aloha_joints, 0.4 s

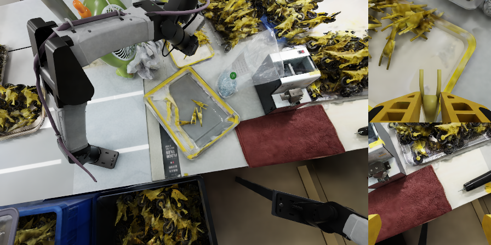R joints -12 77 98 -83 -5 -11, 280 -443 303, 47 -1 -88, 0 -100 1, 94. L joints -31 133 115 -37 -5 -4, 511 110 89, 53 -21 -82, -42 -91 -4, 17. Camera 78 2 540, 24 13 -96, 23 -97 -7
[-0.544, 2.328, 2.000, -0.648, -0.084, -0.068, 0.18, -0.205, 1.351, 1.702, -1.444, -0.085, -0.183, 1.00]

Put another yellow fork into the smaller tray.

[-0.468, 2.454, 2.103, -0.570, -0.023, 0.027, 0.00, -0.205, 1.351, 1.702, -1.444, -0.085, -0.183, 1.00]
